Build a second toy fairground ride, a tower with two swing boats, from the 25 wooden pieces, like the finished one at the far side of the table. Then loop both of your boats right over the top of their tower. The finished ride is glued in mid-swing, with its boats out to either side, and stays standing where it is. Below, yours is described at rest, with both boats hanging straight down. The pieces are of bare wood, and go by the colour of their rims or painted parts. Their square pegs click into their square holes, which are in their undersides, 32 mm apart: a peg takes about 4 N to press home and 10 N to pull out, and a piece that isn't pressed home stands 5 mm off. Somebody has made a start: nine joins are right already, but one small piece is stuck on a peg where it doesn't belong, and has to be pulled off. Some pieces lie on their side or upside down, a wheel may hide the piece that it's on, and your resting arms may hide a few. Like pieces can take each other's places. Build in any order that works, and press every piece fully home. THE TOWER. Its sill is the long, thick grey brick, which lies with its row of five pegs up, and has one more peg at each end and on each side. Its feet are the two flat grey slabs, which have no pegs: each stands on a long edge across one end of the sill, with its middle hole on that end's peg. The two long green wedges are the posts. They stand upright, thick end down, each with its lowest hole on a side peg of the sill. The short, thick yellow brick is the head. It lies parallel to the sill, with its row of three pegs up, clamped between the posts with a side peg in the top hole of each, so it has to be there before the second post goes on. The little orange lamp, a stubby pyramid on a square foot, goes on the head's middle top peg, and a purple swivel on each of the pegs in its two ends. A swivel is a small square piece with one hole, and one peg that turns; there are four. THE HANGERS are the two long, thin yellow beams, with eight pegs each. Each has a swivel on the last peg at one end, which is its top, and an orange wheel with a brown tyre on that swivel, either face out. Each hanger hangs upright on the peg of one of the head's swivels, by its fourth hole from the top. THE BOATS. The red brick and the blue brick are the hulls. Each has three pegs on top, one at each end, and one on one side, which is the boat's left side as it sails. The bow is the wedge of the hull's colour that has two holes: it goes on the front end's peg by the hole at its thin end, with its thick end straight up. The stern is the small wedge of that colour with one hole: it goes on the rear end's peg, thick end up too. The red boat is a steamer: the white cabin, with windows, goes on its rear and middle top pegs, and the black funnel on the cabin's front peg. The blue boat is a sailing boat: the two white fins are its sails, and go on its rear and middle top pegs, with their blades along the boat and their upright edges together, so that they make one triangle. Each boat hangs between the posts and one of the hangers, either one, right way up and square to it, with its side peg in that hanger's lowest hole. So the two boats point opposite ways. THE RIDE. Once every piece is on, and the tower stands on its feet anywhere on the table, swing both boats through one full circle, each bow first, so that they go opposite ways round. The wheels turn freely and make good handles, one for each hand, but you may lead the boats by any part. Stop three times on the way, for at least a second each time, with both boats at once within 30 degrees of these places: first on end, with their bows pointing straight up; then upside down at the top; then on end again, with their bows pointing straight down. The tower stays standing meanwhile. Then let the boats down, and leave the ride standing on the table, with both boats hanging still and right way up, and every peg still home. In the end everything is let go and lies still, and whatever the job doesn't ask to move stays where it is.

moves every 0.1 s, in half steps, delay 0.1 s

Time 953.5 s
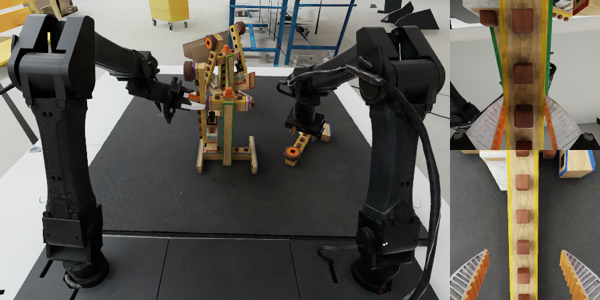C539 R568622420527591533583496445065 L484584408596528504498492600031

R506534511
R507528509
R509522510
R509520510
R510522508
